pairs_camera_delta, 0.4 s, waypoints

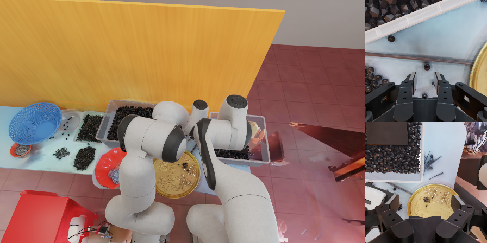R 167 102 941, -3 51 86, -7 85 -52, 85. L 80 89 1255, -2 52 85, -44 76 -48, 30. Camera 1178, 1 -52 -86

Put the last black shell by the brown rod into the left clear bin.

L: position x=-2 y=+24 z=+30 rotation rx=+0.0 ry=-0.8 rz=-1.4 grip=-1
